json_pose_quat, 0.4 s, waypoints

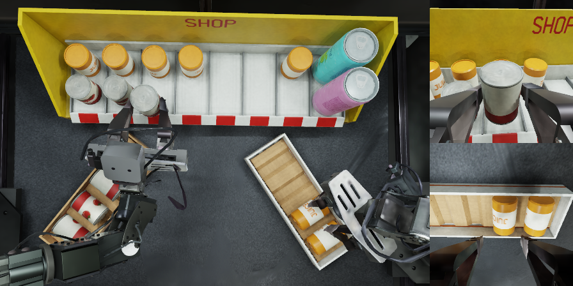R 43 -217 96, -14 23 -96, -83 -55 -1, 49. L 241 95 176, 96 -9 -27, -8 -100 2, 40. Camera 149 -2 708, 5 -3 -100, 0 -100 3
{"right": {"position": [0.043, -0.217, 0.096], "rotation": [0.070, -0.873, 0.468, 0.116], "gripper": 0.049}, "left": {"position": [0.241, 0.095, 0.176], "rotation": [0.032, 0.798, -0.029, 0.601], "gripper": 0.040}}

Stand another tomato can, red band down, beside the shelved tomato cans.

{"right": {"position": [0.041, -0.218, 0.073], "rotation": [0.055, -0.871, 0.473, 0.120], "gripper": 0.048}, "left": {"position": [0.267, 0.088, 0.142], "rotation": [0.046, 0.792, -0.025, 0.608], "gripper": 0.028}}
